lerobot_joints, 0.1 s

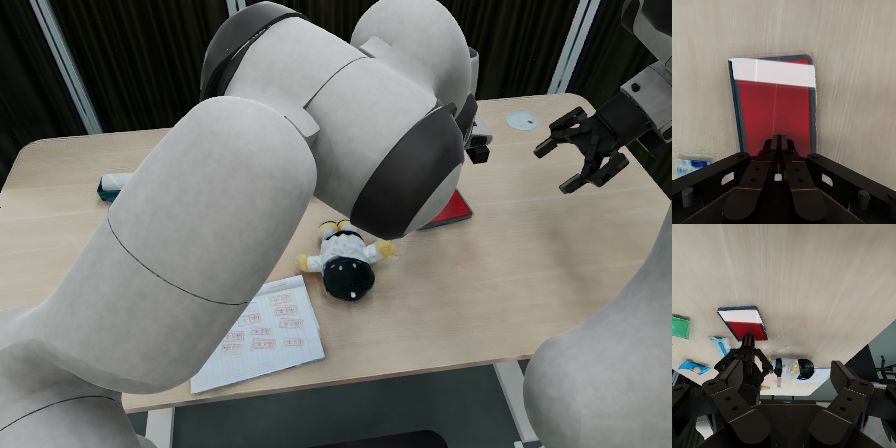R joints -7 23 -25 -115 43 98 -17, 477 -369 164, -9 70 -71, -99 -13 -1, 85. L joints -57 48 21 -92 -23 135 12, 541 -182 32, 0 0 -100, -99 -14 0, 1. Camera -138 40 740, 67 -4 -74, -7 -100 -1
{"right_j1.pos": -6.8, "right_j2.pos": 23.0, "right_j3.pos": -25.0, "right_j4.pos": -115.3, "right_j5.pos": 42.8, "right_j6.pos": 98.1, "right_j7.pos": -16.6, "right_grip.pos": 100, "left_j1.pos": -57.2, "left_j2.pos": 48.0, "left_j3.pos": 21.4, "left_j4.pos": -91.5, "left_j5.pos": -23.3, "left_j6.pos": 135.3, "left_j7.pos": 12.0, "left_grip.pos": 1}

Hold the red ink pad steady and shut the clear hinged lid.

{"right_j1.pos": -6.6, "right_j2.pos": 23.2, "right_j3.pos": -24.9, "right_j4.pos": -115.2, "right_j5.pos": 42.7, "right_j6.pos": 98.3, "right_j7.pos": -16.5, "right_grip.pos": 100, "left_j1.pos": -57.7, "left_j2.pos": 47.7, "left_j3.pos": 21.4, "left_j4.pos": -93.1, "left_j5.pos": -23.7, "left_j6.pos": 136.6, "left_j7.pos": 11.6, "left_grip.pos": 0}
